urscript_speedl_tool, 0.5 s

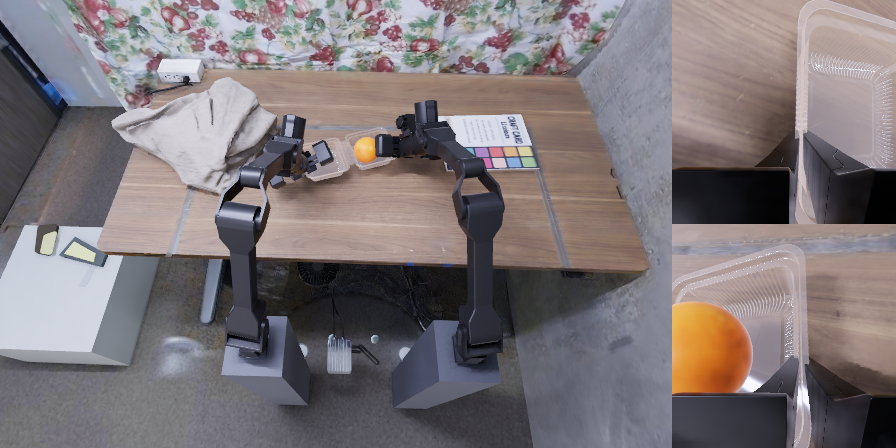R 158 895 754, -44 75 50, 90 35 26, 0. L -94 895 682, 16 86 48, 90 -33 29, 1. Camera 939, -1 87 49, 100 1 0

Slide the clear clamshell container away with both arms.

speedl(in_tool([0.041, 0.015, 0.049, 0.00, 0.00, 0.03]), a=5) # right
rq_move(255) # right
speedl(in_tool([0.049, 0.004, 0.042, 0.00, 0.00, 0.00]), a=5) # left
rq_move(255) # left
